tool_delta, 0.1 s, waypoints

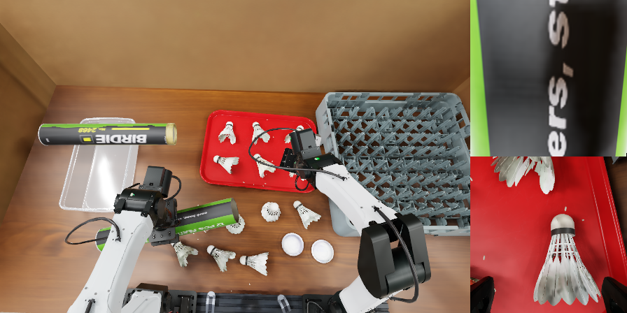R 219 804 340, 11 89 45, 96 3 -29, 75. L -170 768 129, 5 100 -1, -16 2 99, 67. Camera 891, 1 91 41, 100 -1 0

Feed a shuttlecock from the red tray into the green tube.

R476512527497496498499 L501500500500500500459
